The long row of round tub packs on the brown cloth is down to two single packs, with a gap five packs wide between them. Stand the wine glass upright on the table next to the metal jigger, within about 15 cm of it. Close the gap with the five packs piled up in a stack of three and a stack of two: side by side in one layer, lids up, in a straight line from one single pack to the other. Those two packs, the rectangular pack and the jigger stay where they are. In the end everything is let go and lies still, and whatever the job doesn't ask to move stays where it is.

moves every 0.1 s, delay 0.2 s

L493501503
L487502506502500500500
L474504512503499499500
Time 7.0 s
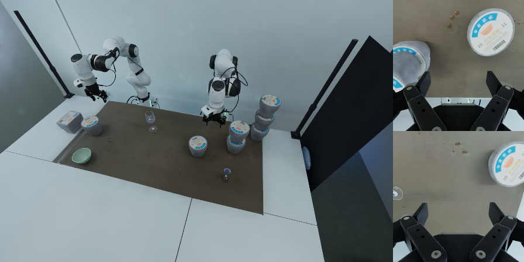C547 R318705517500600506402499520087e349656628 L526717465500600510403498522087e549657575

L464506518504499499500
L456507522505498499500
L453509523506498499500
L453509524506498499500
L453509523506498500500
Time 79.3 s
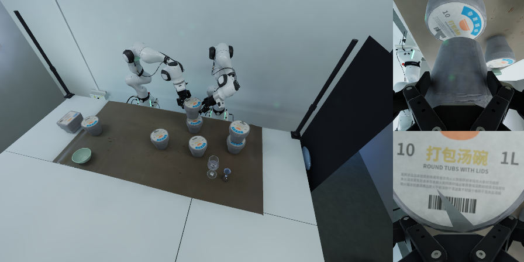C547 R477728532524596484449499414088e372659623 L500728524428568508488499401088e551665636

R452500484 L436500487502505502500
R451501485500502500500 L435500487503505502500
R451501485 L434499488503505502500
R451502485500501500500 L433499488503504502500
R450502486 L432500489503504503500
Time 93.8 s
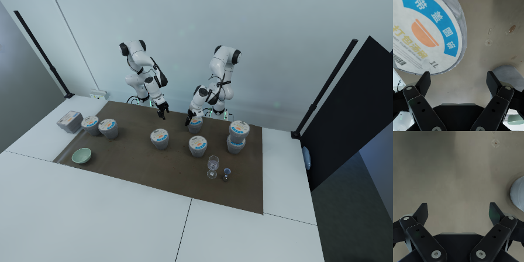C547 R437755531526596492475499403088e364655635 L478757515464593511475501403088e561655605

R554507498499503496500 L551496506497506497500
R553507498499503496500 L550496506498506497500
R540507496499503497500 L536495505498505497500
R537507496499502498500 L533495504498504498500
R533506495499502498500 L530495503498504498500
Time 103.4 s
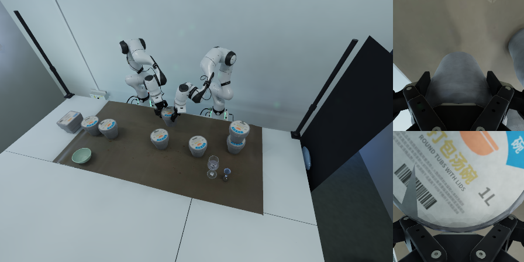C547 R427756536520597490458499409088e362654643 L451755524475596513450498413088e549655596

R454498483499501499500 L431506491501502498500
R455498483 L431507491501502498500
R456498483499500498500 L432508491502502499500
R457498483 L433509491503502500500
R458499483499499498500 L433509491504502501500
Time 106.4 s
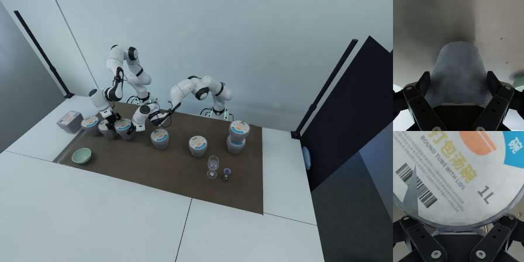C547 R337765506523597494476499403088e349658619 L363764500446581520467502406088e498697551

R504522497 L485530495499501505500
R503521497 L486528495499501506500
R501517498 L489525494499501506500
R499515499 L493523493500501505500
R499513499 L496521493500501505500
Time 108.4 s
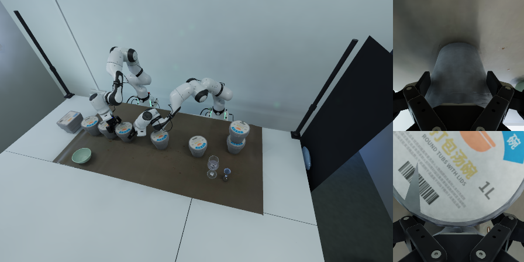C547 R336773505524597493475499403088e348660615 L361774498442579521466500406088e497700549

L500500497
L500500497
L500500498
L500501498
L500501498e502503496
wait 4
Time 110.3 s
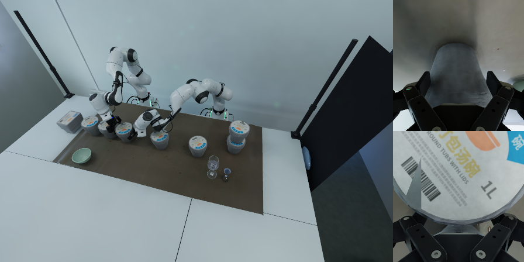C547 R335773506524597493475500403088e348659616 L362774496441578520467500406088e498701547

R488454504 L519458505
R489440505 L521446506
R491445504 L533450502500504497500
R492455504 L544460497500505496500
R494469505 L550473494500506496500
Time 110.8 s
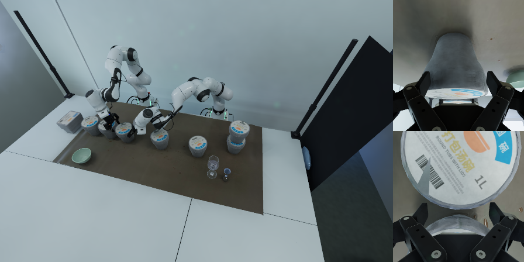C547 R333763506525597494477500403088e348658618 L364762494440578520466499406088e501697547

R494482504 L555484492499508496500
R494488504 L557490494498509496500
R494490503 L556492496498510497500
R494490503 L557493497498510497500
R494490503 L558492498499510497500
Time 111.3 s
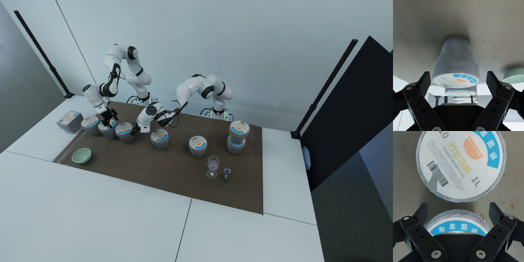C547 R333755506525596493477499403088e348657622 L378752488445580524461500408088e509690546

R494490503 L557492499499510497500
R494491503 L557491500499509497500
R496491503 L557491501499508498500
R498493502 L557491503499508498500
R500496502 L558490504499507498500
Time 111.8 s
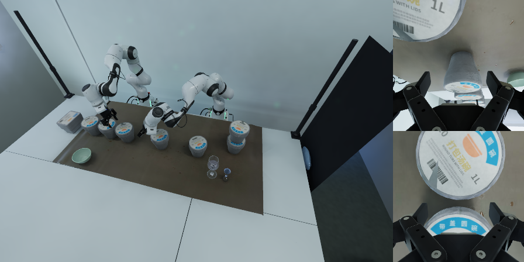C547 R331754507525597494476500403088e348657622 L396749481450582528452500412088e516684545

R502499501 L558489505499506498500
R502502500 L557489506499506498500
R502503500 L558489506499505498500
R501503500 L558489506499505498500
R500503500 L558490506499505499500
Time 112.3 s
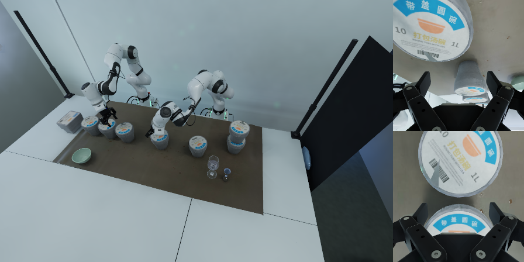C547 R331752507524597493475499403088e348657623 L413745477455584529446500416088e524679546

R499503500 L559489506499505499500
R499503500 L559489506499504499500
R499502500 L558489507499504499500
L557488508499503499500
L557488508499503499500
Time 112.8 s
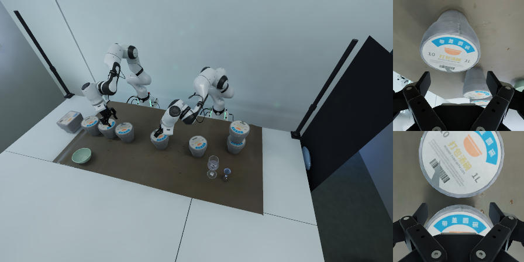C547 R331752507524597493475500403088e348657623 L431741473459586530443500418088e531673549

L556489509499503499500
L556489509499503500500
L556489509499503500500
L556489509499503500500
L556489509499503500500
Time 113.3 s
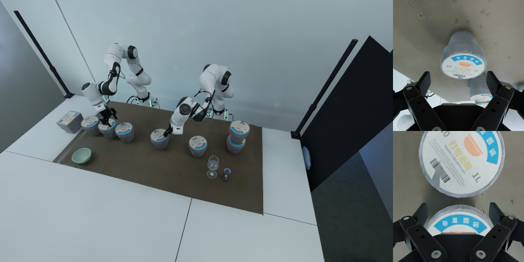C547 R331752507524597494475500403088e348657623 L449737470462588529441501420088e536669553

L556488509499503499500
L555489509498503499500
L555489509498503499500
L556490509498503499500
L556490510498503498500
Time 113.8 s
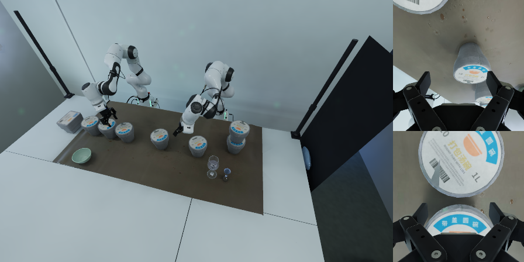C547 R331752507524597493475500403088e348657623 L466733467464589529439501421088e541666556

L556490509498503498500
L556489510498503498500
L555489510498503499500
L555489510498503499500
L555489509498503499500
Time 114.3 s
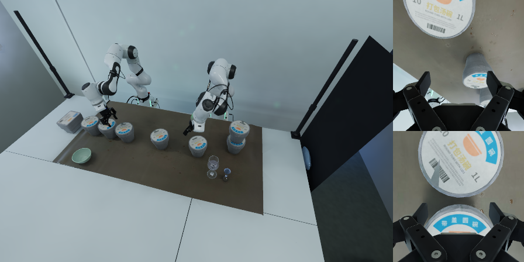C547 R331752507524597493475499403088e348657623 L484728465466590527438501421088e545664559

L554489510498503499500
L553489509498503499476
L552488509498503499476
L551487508498504499478
L551487508499504499494
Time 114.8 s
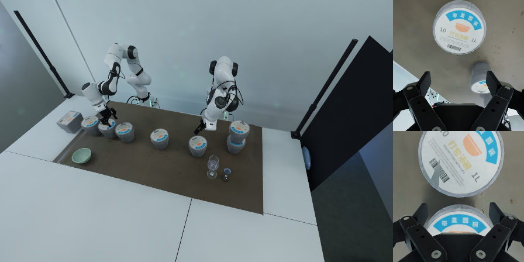C547 R331752507524597493475499403088e348657623 L503725462469592526438501422078e549662561

L551486507499503500500
L550486506499503500500
L551487505498503500500
L551488505498503500500
L549488505499503501500
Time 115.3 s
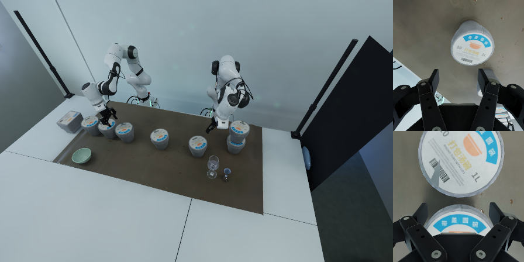C547 R331752507524597493475499403088e348657623 L521721461471593525437501422064e552662562

L549489505499503501500
L549490504499503501500
L549492502500503501500
L549495501500503501500
L549497499500503502500
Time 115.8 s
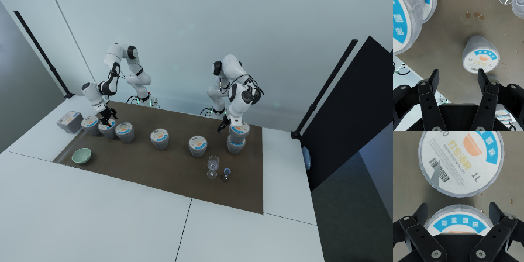C547 R331752507524597493475499403088e348657623 L540717460473593523437500422064e555662562

L548498498501503502500
L549500498501503502500
L549501497501503503500
L548502497501503503500
L548505498502502504500
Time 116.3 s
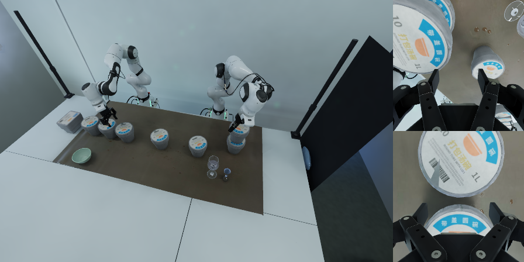C547 R331752507524597493475499403088e348657623 L558716459473593523437501422064e560664559

L548507498502502504500
L547509498502501505500
L545513498503501506500
L543517499504500507500
L540520499504500508500
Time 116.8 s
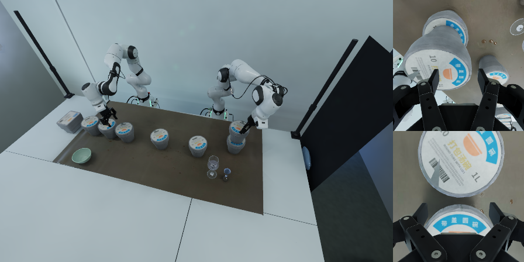C547 R331752507524597493475499403088e348657623 L576719457470592525439501421064e565668552

L534526499504499511500
L528531499504498513500
L523533500504497514500
L516537501505496515500
L509539502505496515500
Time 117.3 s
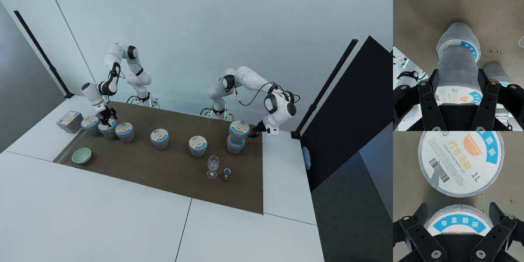C547 R331752507524597493475499403088e348657623 L591729457464588530442504419064e573676544

L504539503504496515500
L501540504504496515500
L499540505504495516500
L497540506504495516500
L496541508503494516500
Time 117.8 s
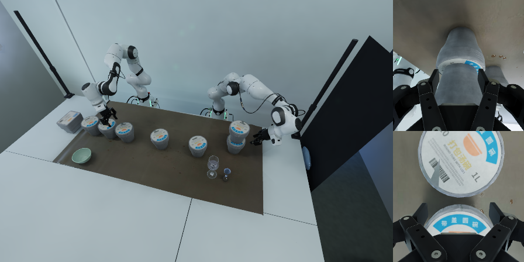C547 R331752507524597493475499403088e348657623 L596746458450580534448504415064e581685538

L495542508503494516500
L494540508503494516500
L493541508502494515500
L492542507501494515500
L491540506500494514500
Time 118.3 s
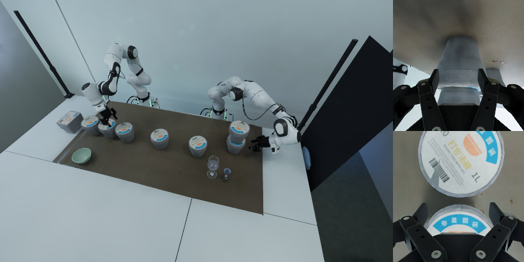C547 R331752507524597493475499403088e348657623 L597764460438569537453505412064e586693535

L490536504499494512500
L489530503498495510500
L489523502497496509500
L489517502497496508500
L490512501496496507500
